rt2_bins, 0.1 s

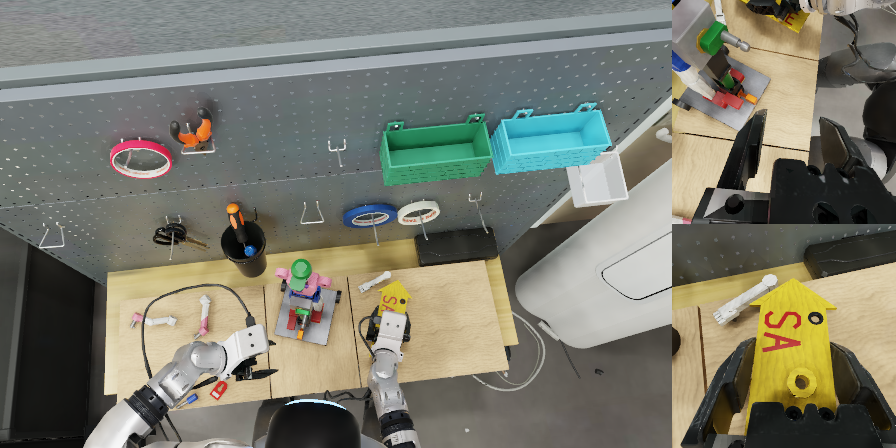R 318 -126 89, 86 -13 -49, -15 -99 -1, 60. L 184 116 216, 16 -69 -70, -97 -22 0, 46. Camera 75 -10 1257, 36 2 -93, 8 -100 1

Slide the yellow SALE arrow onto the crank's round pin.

0 127 129 134 109 117 137 198 128 131 127 123 123 146 112
